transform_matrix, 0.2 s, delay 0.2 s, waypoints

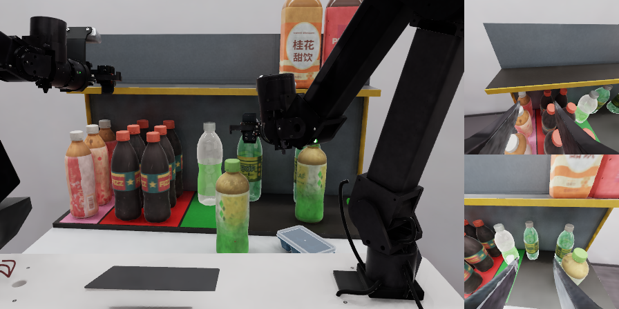R 333 -159 241, 98 4 -18, 4 -100 0, 54. L 392 221 330, 97 -15 -20, -16 -99 0, 55. Camera -465 -119 404, 96 5 -27, 5 -100 0
right matrix: 0.184 0.039 0.982 0.333 0.005 -0.999 0.039 -0.159 0.983 -0.002 -0.185 0.241; gripper: 0.054
left matrix: 0.196 -0.158 0.968 0.392 -0.036 -0.987 -0.154 0.221 0.980 -0.005 -0.200 0.330; gripper: 0.055

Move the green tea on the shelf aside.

right matrix: 0.266 -0.020 0.964 0.346 -0.001 -1.000 -0.020 -0.247 0.964 0.005 -0.266 0.226; gripper: 0.055
left matrix: 0.194 -0.159 0.968 0.392 -0.036 -0.987 -0.154 0.222 0.980 -0.005 -0.198 0.329
